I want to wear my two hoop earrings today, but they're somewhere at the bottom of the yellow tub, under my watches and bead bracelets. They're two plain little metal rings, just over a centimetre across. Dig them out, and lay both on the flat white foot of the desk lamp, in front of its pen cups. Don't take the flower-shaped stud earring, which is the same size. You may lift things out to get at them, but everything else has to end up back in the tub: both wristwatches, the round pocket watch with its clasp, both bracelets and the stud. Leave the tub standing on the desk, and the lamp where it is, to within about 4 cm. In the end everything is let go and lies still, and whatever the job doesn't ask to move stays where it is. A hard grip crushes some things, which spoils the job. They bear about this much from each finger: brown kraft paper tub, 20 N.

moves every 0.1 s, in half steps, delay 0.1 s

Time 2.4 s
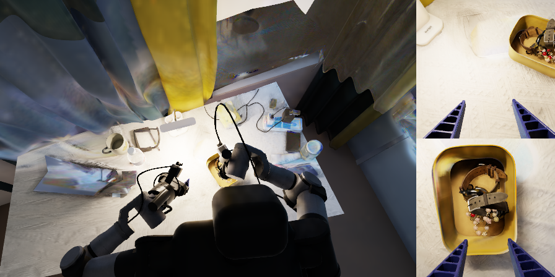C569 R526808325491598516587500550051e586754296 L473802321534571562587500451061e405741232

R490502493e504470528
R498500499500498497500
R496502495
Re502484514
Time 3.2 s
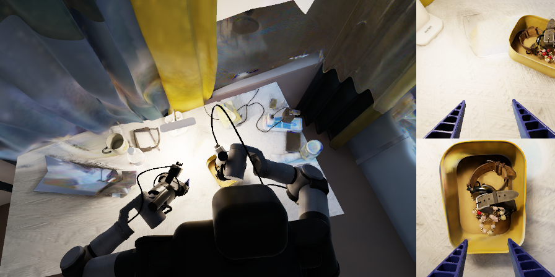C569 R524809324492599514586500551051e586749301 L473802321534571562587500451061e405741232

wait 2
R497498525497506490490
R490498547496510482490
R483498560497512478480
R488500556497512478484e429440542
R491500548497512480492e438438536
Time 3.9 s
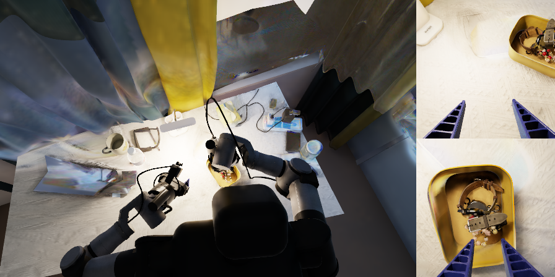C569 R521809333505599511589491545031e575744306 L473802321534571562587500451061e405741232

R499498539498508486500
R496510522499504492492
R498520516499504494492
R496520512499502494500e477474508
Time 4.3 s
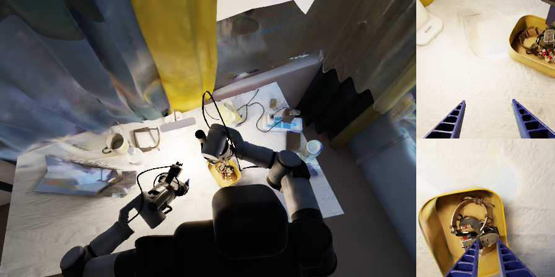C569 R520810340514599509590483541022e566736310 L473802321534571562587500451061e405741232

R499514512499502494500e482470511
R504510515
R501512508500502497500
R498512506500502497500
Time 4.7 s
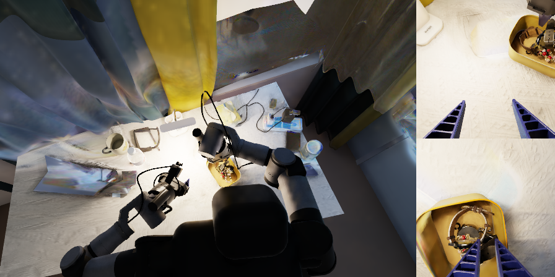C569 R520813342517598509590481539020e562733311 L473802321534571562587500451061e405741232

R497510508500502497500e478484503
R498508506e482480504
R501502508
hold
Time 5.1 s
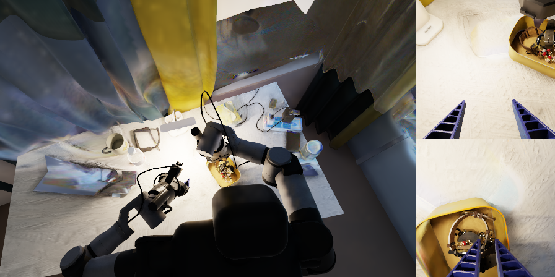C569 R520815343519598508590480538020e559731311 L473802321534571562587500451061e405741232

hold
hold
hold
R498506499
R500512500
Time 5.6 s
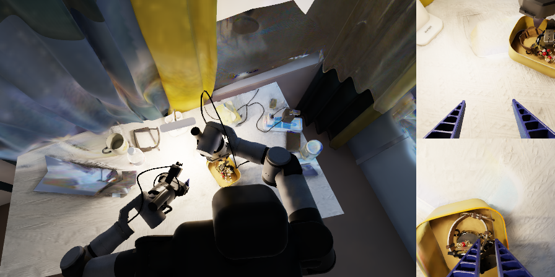C569 R520815343519598508590480538020e558731311 L473802321534571562587500451061e405741232

R503512500
R506514499
R504514501
R506512499e494494501
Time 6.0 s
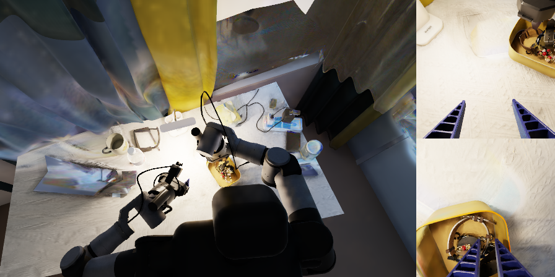C569 R520817344518598508590480539020e558731311 L473802321534571562587500451061e405741232

R504514501e494492501
R505512506
R503510502
R503510500
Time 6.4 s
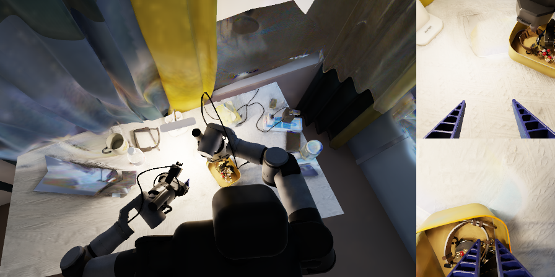C569 R520820344519598508590480538020e557731311 L473802321534571562587500451061e405741232

R506514499
R506514499
R504514501
R504514501
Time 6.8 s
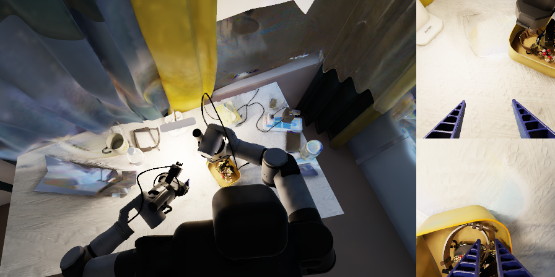C569 R521821344518598508590480539020e557731311 L473802321534571562587500451061e405741232

R506512499
R506508499500502497481
R504506501500500497481
R503502500500500500493
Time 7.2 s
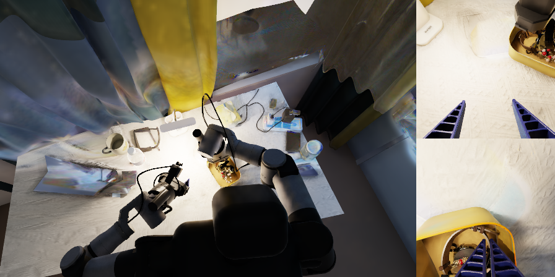C569 R521823344519598508590479538006e556732310 L473802321534571562587500451061e405741232

hold
hold
hold
hold
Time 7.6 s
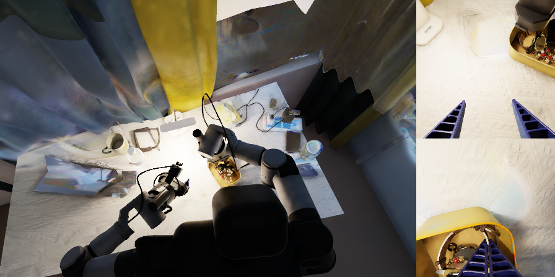C569 R521823344519598508590479538004e556732310 L473802321534571562587500451061e405741232

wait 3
R496490502
R491478506
R487464508
R484458508
R485456506
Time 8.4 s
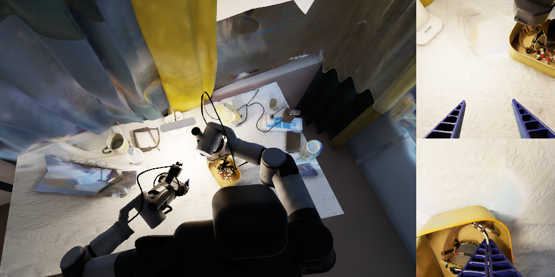C569 R520819345519598508590479538004e556730311 L473802321534571562587500451061e405741232

R488456506
R492472504
R493488502
R497496500
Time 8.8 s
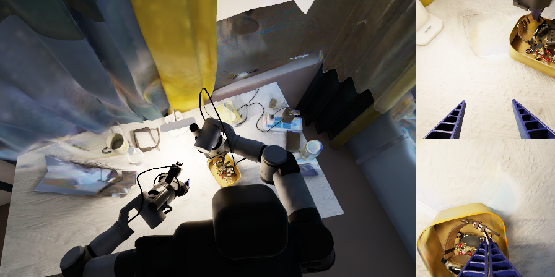C569 R519813346519598508590479538004e555727312 L473802321534571562587500451061e405741232

R497496500
R497496500
R497496500
R497496500
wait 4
R502480501
R506462502
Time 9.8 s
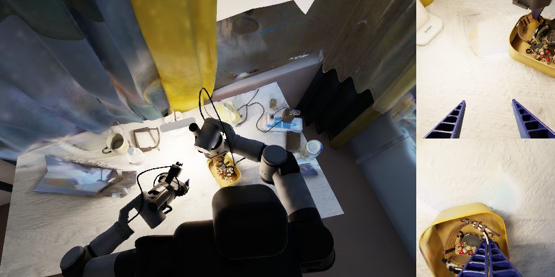C569 R518812346519598508590479538004e556727312 L473802321534571562587500451061e405741232

R533468509
R559484511
R557496507
R552502504 L509502504499510504500
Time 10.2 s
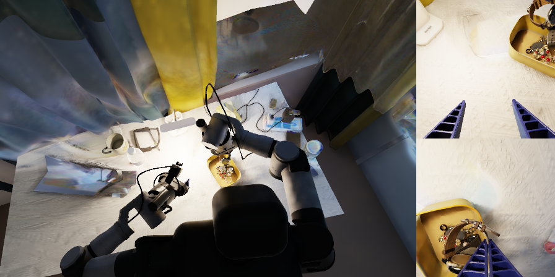C569 R526806348519598508590479538004e565724315 L473802321534571562587500451061e405741233

R561502508e557486507 L520506507497518508500
R573504512e561484505 L520506513496520509500
R572502514 L520506513496522509492
R570504510 L519504511497522510491
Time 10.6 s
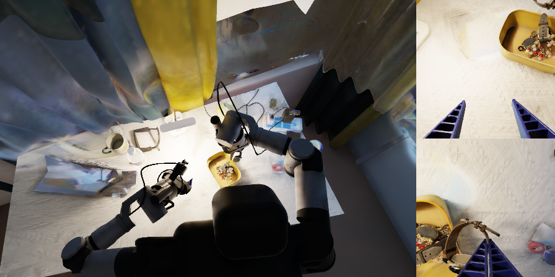C569 R539806350519598508590479538004e577722316 L478803322539574555580503440059e405740240

R571506508 L519504511496520512495
R540506503 L511502508498512506500
R539516501 L516502509499514504500
R551528505 L520508507496520509500
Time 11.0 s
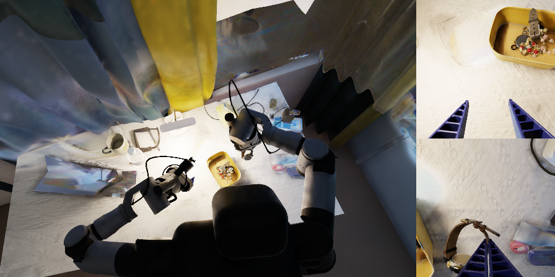C569 R551806352519598508590480538004e586721315 L481804324541578548571506430052e405740249

R570532507 L520504513496520509500
R560542502 L520504513496520509492
R556552502 L520506513497522510492
R556556502 L523504512498522509495
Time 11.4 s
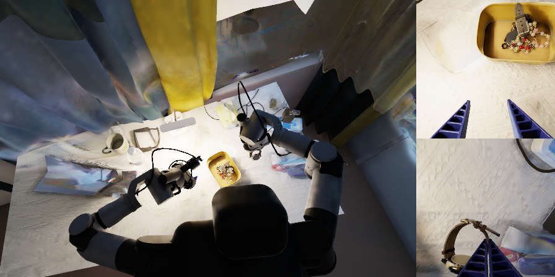C569 R562813354518598508590480538004e593723313 L486805325542582539559508420047e408739258

R537534500 L528506513494526511495
R514512498 L531508515493530512495
L532506521495530514493
L531508518494532515495
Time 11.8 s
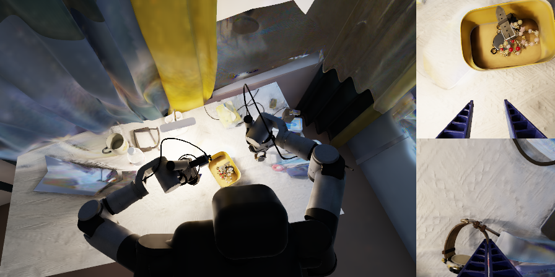C569 R568818354519598508590480538004e596725312 L492807328542587527541509409039e413740270

L534506518495532514494
L533508519495530514500
L531508518494530515494
L531508518494532515495
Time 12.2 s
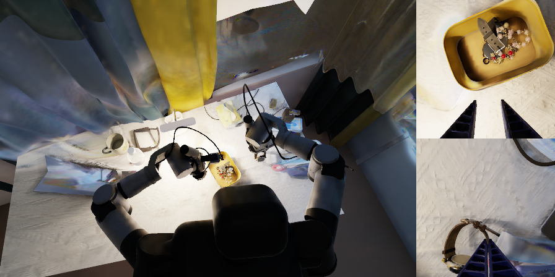C569 R568818354519598508590480538004e596725312 L499808331538592513516508402032e423739282

L531508518495532514493
L531508518495530514495
L527510517494530515494
L524514515494530515495
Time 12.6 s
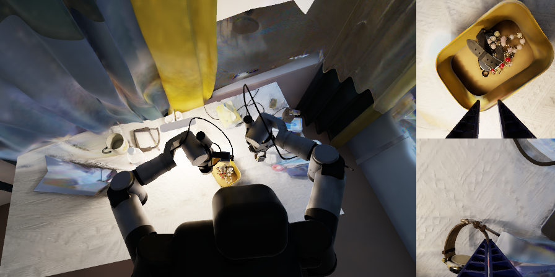C569 R568818354519598508590480538004e596725312 L506810334530596501491504400023e436738293

L513524510496518509500
L505528506
L499528504
L503524502
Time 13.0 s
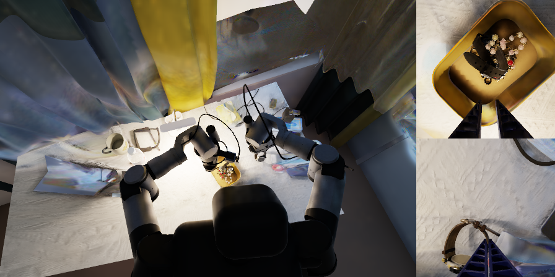C569 R568818354519598508590480538004e596725312 L509814336524597495480500402020e445737297

L502520501500502500500
L502516501
L500514503
L502512501
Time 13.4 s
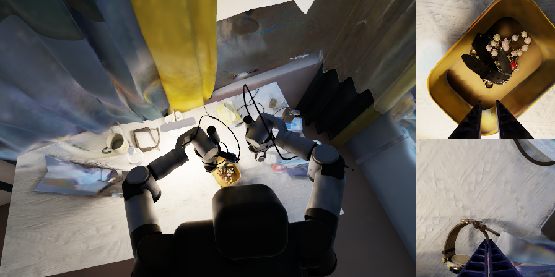C569 R568818354519598508590480538004e596725312 L509818336524597495479500402020e447739297

L502512501e504494505
L502512501e504492505
L496508505
L496504502
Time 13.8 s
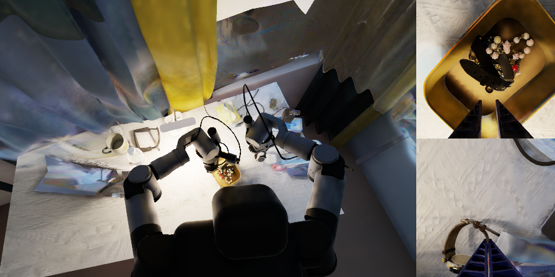C569 R568818354519598508590480538004e596725312 L510820336524597495479500402020e448738297

hold
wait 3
L500504500499500504500
L501508498497502508500
L506508499495502506500
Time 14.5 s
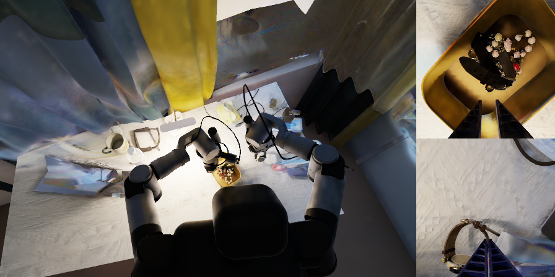C569 R568818354519598508590480538004e596725312 L510821336522597494479499402020e449738297

L502506501
L501506498498502503500
L502508497498502506500
L505508496498502506500
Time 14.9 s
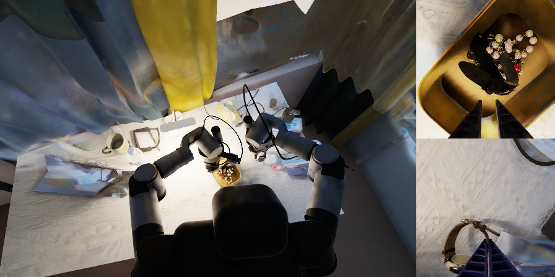C569 R568818354519598508590480538004e596725312 L510823336519598492478497403020e452738298

L503508500
L500510500
L503510500
L504512498e505492504
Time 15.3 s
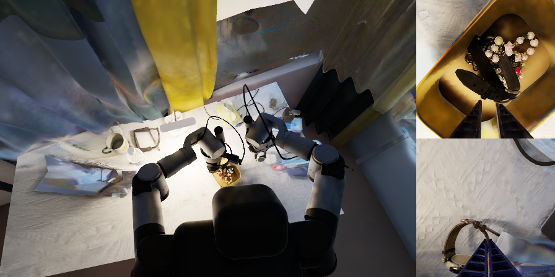C569 R568818354519598508590480538004e596725312 L511824336517598491478495403020e455738299

L503512500e504492505
L498508503
L500506500
L503506500
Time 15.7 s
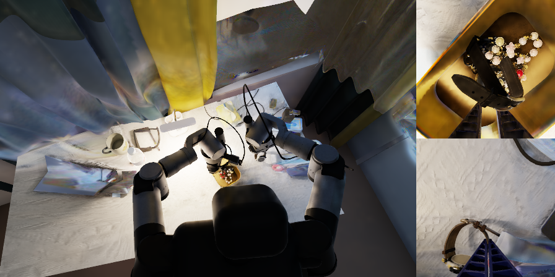C569 R568818354519598508590479538004e596725312 L511826335517598492478495403020e456738299

L501506498
L501506498
L503506500
L502506501
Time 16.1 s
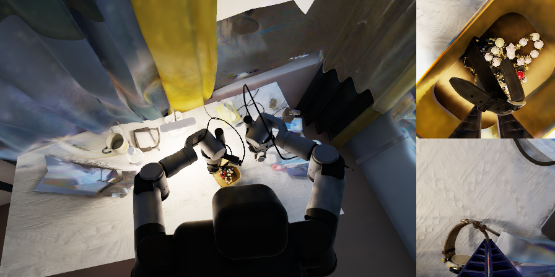C569 R568818354519598508590479538004e596725312 L511827335517598491478495403019e456738299

L500500500
hold
hold
hold
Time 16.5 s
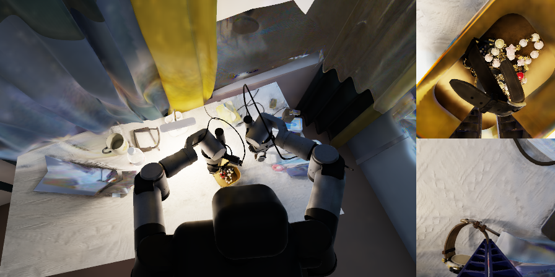C569 R568818354519598508590479538004e596725312 L511827335517598491477495403019e456738299

L499502502500500500481
L499502502500500500481
L500500500500500500489
L500500500500500500489
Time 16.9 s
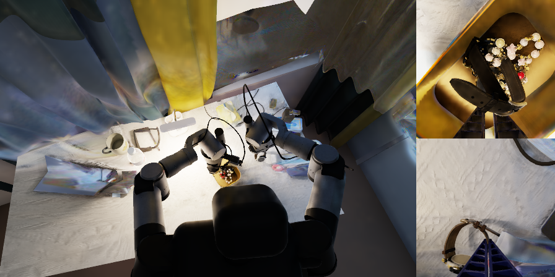C569 R568818354519598508590479538004e596725312 L511827335517598491477496403012e456738299

L500500500500500500489
L497488500
L496476502
L496456505
L499444504
L500432503
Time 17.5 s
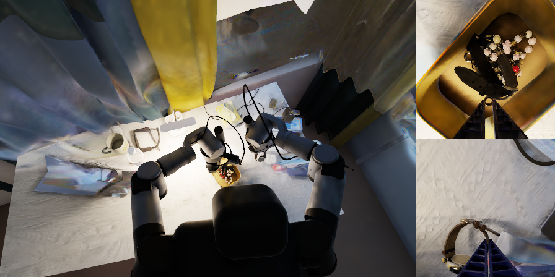C569 R568818354519598508590479538004e596725312 L510822336517598491478495403012e454736300

L502422501
L503450502
L503482502
hold
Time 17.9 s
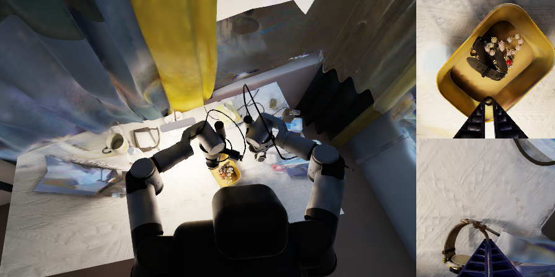C569 R568818354519598508590479538004e596725312 L510811336517598492477496403012e450731301

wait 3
L489502512505484494490
L479504522508470486490
L471508526509466484490
L477506525509468484490
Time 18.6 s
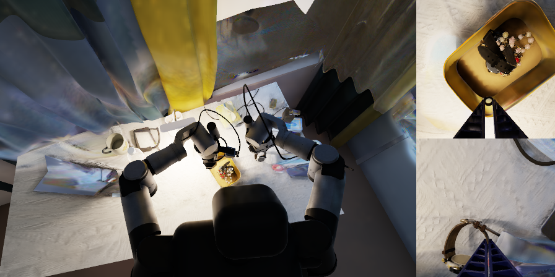C569 R568818354519598508590479538004e596725312 L507811339524597498492500400012e444732299

L477506525509468484490
L475506524510466483490
L475506524510466483490
L474506525509468484490
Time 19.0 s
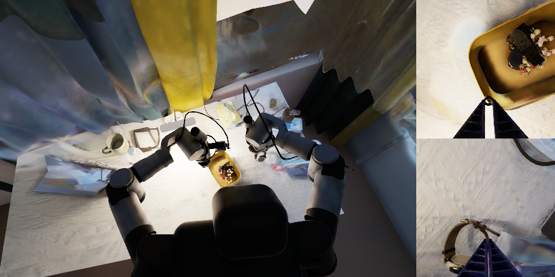C569 R568818354519598508590479538004e596725312 L502812344534593512518507402012e433735293

L474506525509468484490
L472506524509466484490
L473506523509466484490
L475504524509468484490
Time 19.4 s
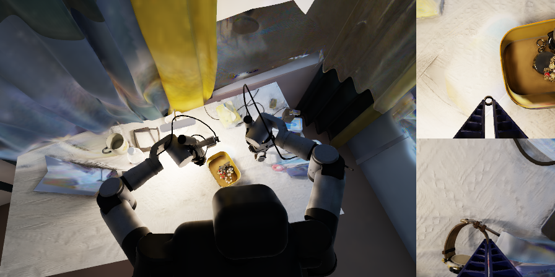C569 R568818354519598508590479538004e596725312 L496813350539588528543509410012e426738285

L475506524509468484490
L474506525512466484490e485534456
L472506524512466484490e489536454
L476506522509468482490
